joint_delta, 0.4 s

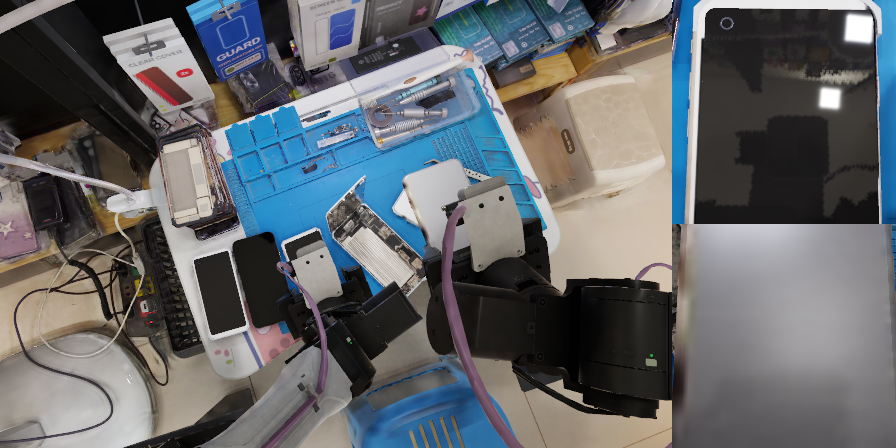R joints 66 68 61 -67 30 59, 171 -135 213, 56 1 -83, 5 -100 1, 76. L joints -71 107 51 -27 -30 -75, 182 40 19, 52 5 -86, 10 -100 0, 77. Camera 156 23 745, 15 -5 -99, -30 -95 0

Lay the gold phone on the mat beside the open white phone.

R500500500500500500485 L499427497488495503499
